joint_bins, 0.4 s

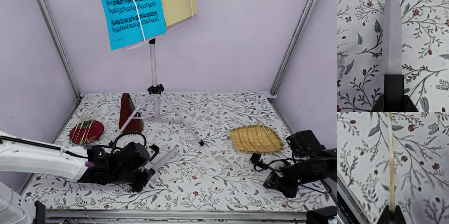R joints 12 49 27 -50 -18 -40, 153 -311 62, 23 36 -90, 82 -57 -3, 4. L joints -65 86 43 -15 -14 -22, 183 101 64, 45 -36 -82, -64 -77 -1, 24. Camera -177 8 663, 76 2 -65, 2 -100 -2

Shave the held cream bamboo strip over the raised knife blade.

133 130 137 122 138 143 0 130 132 117 148 130 133 0
